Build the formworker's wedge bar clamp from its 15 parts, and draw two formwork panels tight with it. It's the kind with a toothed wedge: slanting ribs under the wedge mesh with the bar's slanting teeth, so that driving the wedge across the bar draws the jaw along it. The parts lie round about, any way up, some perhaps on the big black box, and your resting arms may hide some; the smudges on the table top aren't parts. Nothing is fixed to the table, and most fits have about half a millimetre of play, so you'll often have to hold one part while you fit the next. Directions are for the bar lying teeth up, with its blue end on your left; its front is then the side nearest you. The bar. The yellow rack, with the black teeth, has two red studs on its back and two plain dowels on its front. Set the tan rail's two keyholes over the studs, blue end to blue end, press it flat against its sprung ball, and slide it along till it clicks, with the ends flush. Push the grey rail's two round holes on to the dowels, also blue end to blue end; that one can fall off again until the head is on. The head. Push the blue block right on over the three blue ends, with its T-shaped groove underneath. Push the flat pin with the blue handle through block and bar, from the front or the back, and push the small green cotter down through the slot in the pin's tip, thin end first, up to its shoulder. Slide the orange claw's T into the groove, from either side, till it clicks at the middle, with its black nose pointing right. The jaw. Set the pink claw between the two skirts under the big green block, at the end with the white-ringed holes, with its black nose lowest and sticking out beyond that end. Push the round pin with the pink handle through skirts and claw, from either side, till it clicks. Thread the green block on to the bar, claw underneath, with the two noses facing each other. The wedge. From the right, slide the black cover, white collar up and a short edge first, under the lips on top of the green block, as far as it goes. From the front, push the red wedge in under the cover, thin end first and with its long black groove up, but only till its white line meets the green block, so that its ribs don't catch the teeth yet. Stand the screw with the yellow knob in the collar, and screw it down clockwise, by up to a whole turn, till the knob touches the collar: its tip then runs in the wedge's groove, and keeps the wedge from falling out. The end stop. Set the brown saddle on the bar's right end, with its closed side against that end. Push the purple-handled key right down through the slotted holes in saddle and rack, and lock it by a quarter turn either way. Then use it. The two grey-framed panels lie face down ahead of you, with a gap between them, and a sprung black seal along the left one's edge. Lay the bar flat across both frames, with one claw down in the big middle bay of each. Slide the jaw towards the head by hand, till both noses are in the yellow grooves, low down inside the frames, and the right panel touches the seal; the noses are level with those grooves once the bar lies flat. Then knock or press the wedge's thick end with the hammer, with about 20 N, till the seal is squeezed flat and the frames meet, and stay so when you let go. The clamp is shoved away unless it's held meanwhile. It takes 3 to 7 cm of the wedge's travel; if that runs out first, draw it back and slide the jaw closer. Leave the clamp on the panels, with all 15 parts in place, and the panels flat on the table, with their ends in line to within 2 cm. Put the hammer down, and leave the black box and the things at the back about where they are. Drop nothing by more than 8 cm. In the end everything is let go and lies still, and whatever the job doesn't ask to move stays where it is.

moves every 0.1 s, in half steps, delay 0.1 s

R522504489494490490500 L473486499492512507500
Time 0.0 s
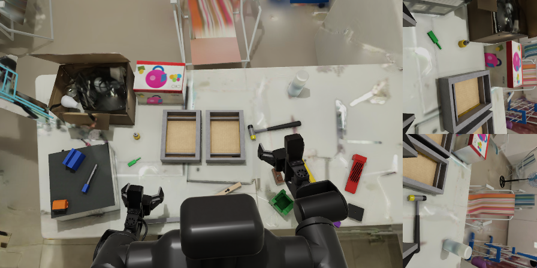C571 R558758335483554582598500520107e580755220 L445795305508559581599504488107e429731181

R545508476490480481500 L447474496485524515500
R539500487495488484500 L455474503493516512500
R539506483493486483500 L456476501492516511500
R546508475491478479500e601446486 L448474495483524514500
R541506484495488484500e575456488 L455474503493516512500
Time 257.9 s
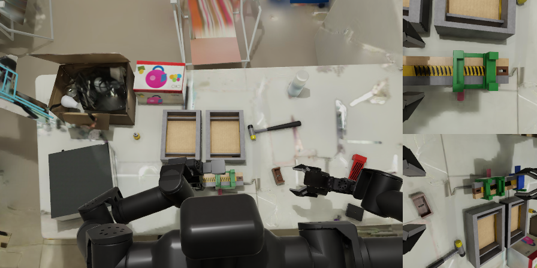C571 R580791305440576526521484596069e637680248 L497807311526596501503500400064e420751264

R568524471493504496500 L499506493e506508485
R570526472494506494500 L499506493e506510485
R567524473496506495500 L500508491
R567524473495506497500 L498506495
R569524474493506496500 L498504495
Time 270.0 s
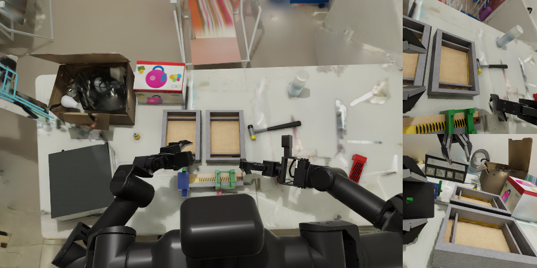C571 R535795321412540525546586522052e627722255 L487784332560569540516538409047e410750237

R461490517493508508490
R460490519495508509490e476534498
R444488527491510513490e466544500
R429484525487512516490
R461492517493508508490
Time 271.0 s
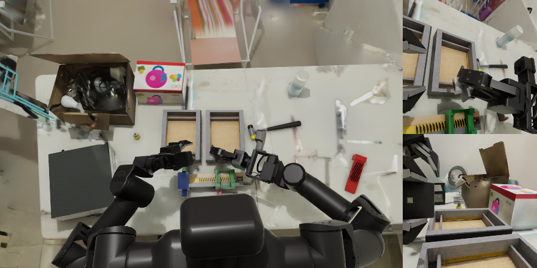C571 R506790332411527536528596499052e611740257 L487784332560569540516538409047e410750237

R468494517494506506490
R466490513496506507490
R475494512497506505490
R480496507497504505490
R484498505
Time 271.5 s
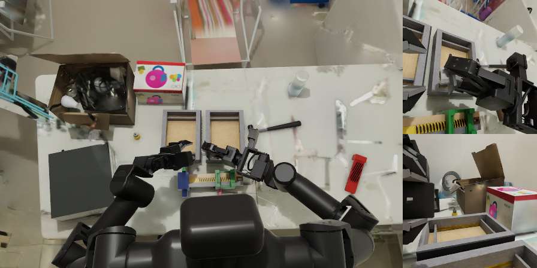C571 R499788336411523540523597494052e605745258 L487784332560569540516538409047e410750237

R486498504496502503490
R487498507e484512496
R487498507499502502490e484512496
R488496505498504504490
R491498504
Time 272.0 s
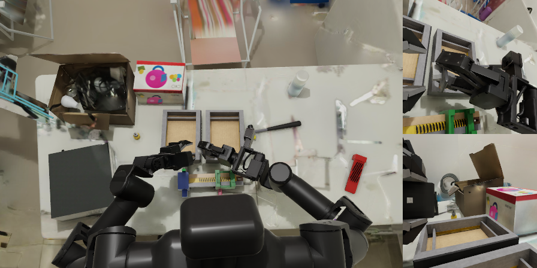C571 R495788337411522541520598491052e601747258 L487784332560569540516538409047e410750237

R496498503
hold
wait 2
L509510505
L514518508
L519518508
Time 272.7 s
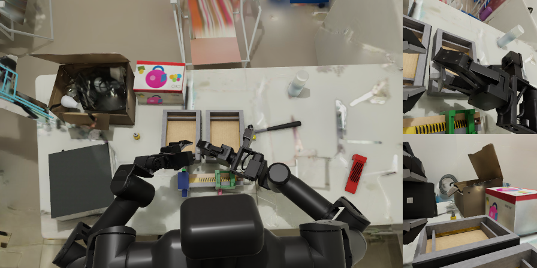C571 R494788337412521541519598490052e601748258 L488785332560569540516538409047e410750237

L514514508
L512510507
L511508506
L511508506
L511508506
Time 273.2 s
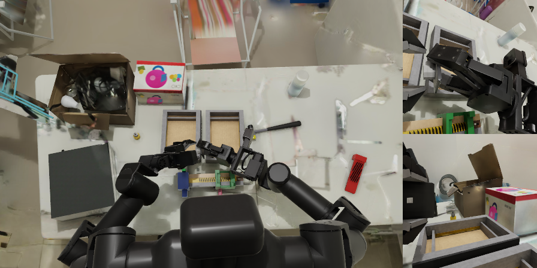C571 R494788337412521542519598490052e601748258 L491788334560569540516538409047e412752239

L511508506
L509506505
L505502503502500501460
L504498502502500501460
L503498499500500500465
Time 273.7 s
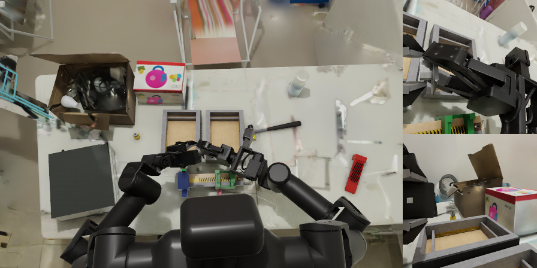C571 R494788337412521541519598490052e601748258 L492790335560569540516539409033e414753240

L503498499500500500469
L503498499500500500469
L503498499500500500469
hold
hold
hold
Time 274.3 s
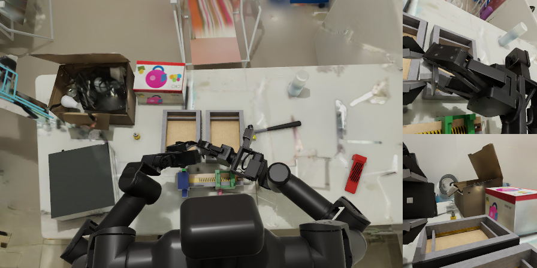C571 R494788337412521541519598490052e601748258 L492790335559569541516539409032e414753240

hold
hold
R500500500500500500515
R500500500500500500515
R500500500500500500513
hold
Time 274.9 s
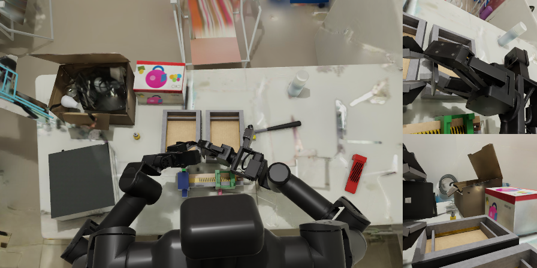C571 R494788337412521542519598490063e601748258 L493790335560569540516539409032e414753240

hold
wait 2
R515498492
R528494486
R530496482
R523496483
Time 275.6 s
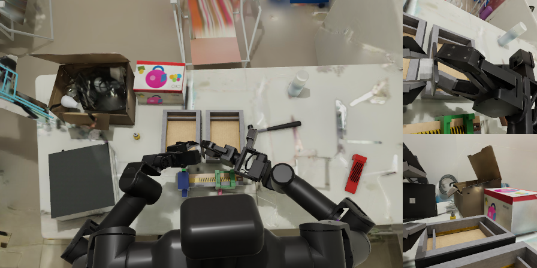C571 R498787336412521542519598491065e604746257 L493790335560569540516539409032e414753240

R518498487
R515498490
R512498491
R512498491
R512500491
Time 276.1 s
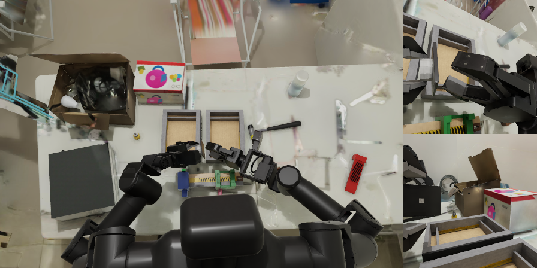C571 R502786334412521542519598491065e607744255 L492790335560569540516539409032e414753240

R511500492
R507500492
R503500495
R500500496
hold
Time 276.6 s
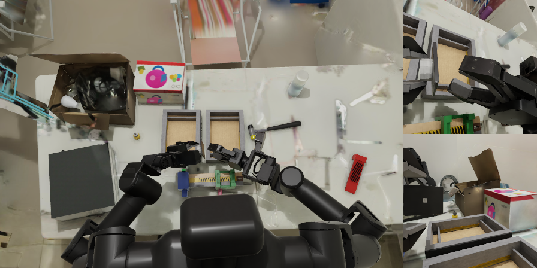C571 R504785333412521542519598490065e609743254 L492790335560569540516539409032e414753239

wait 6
R500504496504490493500 L471494495496492500490
R499508490508482486500 L443486492492482498490
R502506496510482485500 L439486490492482498490
R500506496510482485500 L440486488492482498490
R498508495511480483500 L434484487490478497490
R498506495510482485500 L440484488492480498490
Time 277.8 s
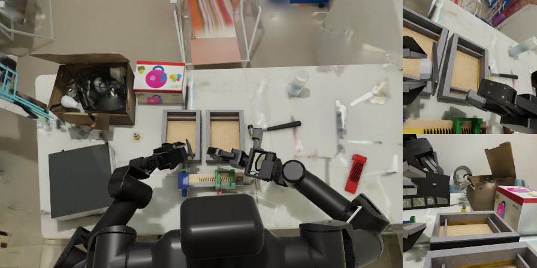C571 R504787330409529530531595501065e610740259 L479787333555571544530532410032e410750233

R500506496510482485500 L440486488492482498490
R501510494511480483500 L434484487490480497490
R500506496510482485500 L439486490492482498490
R500506496510482485500 L439484490494482499490
R499508493511480483500 L434484487491478500490
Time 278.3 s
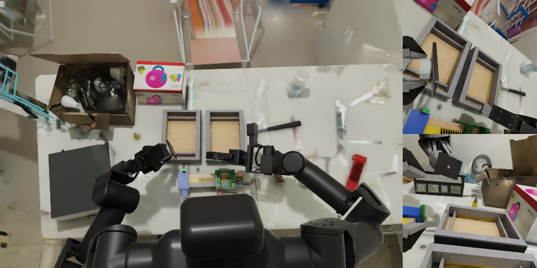C571 R504789328410538518541590514065e611738264 L465783331549573547544526414032e408748226

R500506496510482485500 L442484489492480498490
R497504496511482488500 L444484490493482496490
R498508495512480486500 L433484489490480497490
R497504494509482487500 L439484490492480498490e491490488
R495504493511478483500 L469490494496490498490
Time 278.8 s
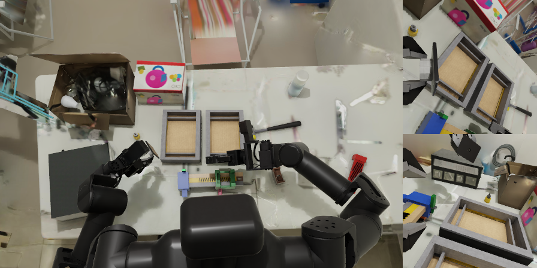C571 R504792325414550506550581532065e610736271 L447779328541577550561518423032e408747221

R496508491516472479500 L492498498
R495506493516472479500
R496506491516472479500e477496533
R494506490516470479500e475498534
R491504491516472479500
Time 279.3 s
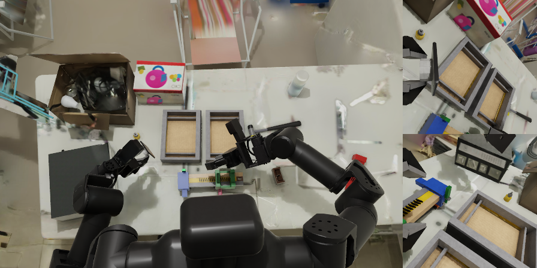C571 R504795322424565494554567551065e606734279 L444778328540577550563517424032e407746220

R493506492516472479500
R495508488516470479500
R495506488516470479500
R494506490516470479500
R494508490516472479500
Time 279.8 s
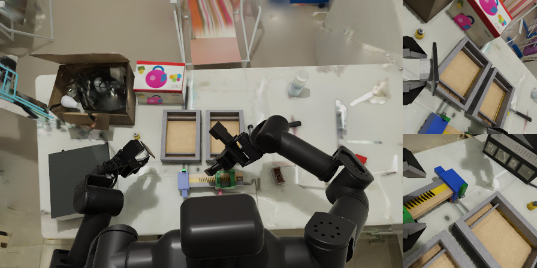C571 R504798319443581486548546575065e599731289 L444778328540577550563517424032e407746220

R495506488516472479500
R495508488514470478500
R496508491514470478500
R495508488516470479500
R497508489516470479500e461464543
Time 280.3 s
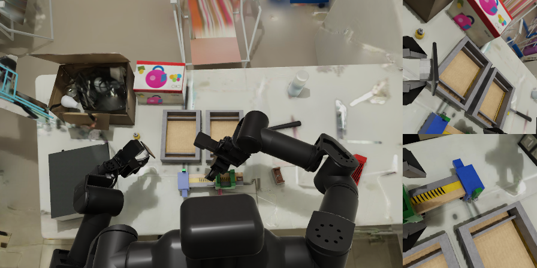C571 R504801316464592486534527590065e590728297 L444778328540577550563517424032e407746220

R495508488516470479500e456458547
R500508496518470476500
R500504496510482485500
R497504496508484489500
R502508496510480485500e464466528
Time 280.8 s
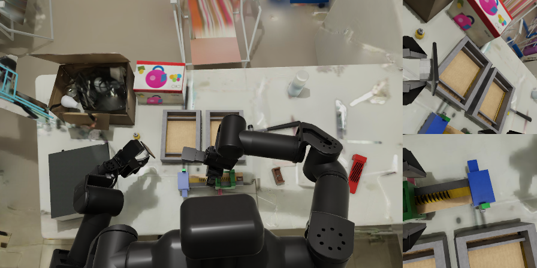C571 R504803313483598491516512598065e580722305 L444778328540577550563517424032e407746220

R495504493509482487500e461460529
R504504502513482484500
R503506499514478483500
R498506495510480485500
R496504498506490494500e474476513
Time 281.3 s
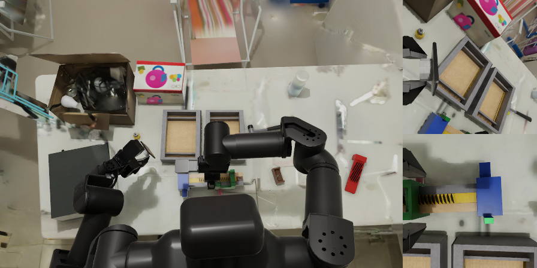C571 R504804311497600498500502600065e571717309 L444778328540577550563517424032e407746220

Re490478510
R504498509
R500498504
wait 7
R498530499
R496560498
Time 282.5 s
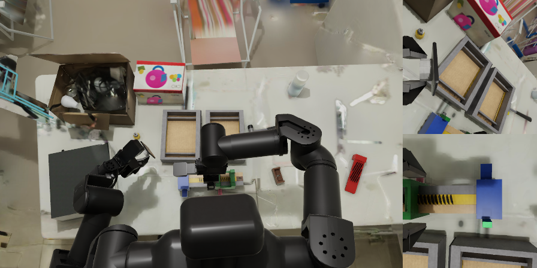C571 R504805311499600500497500600065e568714311 L444778328540577550563517424032e407746220

R500560491
R503554490e481510497
R500552496e482510495
R504534497
R502512496498500499460
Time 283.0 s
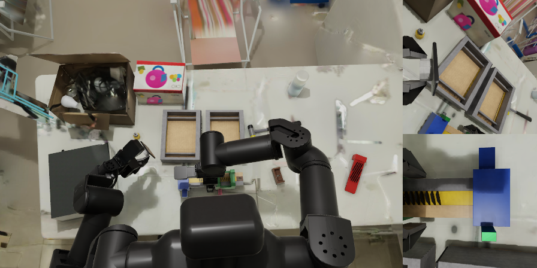C571 R503819311499600500497500600065e565717310 L444778328540577550563517424032e407746220

R498504495498500499460
R498502499500500500460
R500502500500500500460
R500502500500500500460
R500502500500500500460
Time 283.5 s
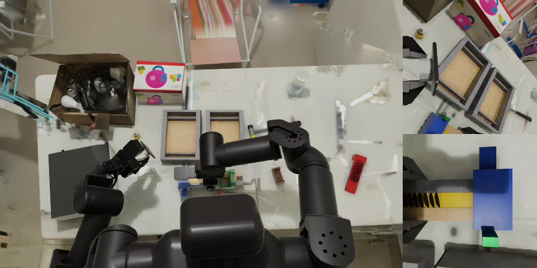C571 R503819310499600500497500600050e564718310 L444778328540577550563517424032e407746220

R500462500
R500422500
R492436507
R490474510
R499496502
